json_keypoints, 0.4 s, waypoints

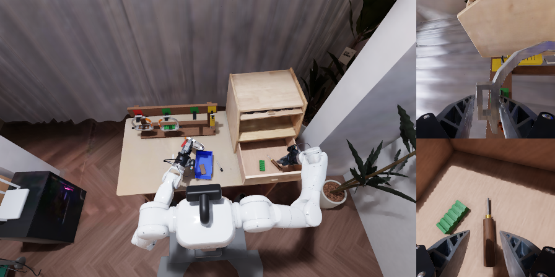R 371 -488 97, 34 45 -82, 51 -83 -24, 39. L 474 62 236, 83 -48 27, 26 -9 -96, 26. Camera -148 -15 1333, 50 -2 -87, -6 -100 -1
{"right": {"points": [330.2, -542.3, 195.7, 356.2, -463.4, 104.1, 386.2, -512.3, 89.6]}, "left": {"points": [374.5, 120.1, 203.8, 480.5, 60.2, 214.4, 468.5, 64.4, 258.5]}}

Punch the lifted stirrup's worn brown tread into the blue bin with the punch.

{"right": {"points": [334.9, -536.8, 175.4, 360.4, -457.2, 84.2, 391.1, -506.9, 69.3]}, "left": {"points": [374.4, 120.6, 203.7, 476.8, 61.7, 226.7, 471.6, 63.5, 245.9]}}
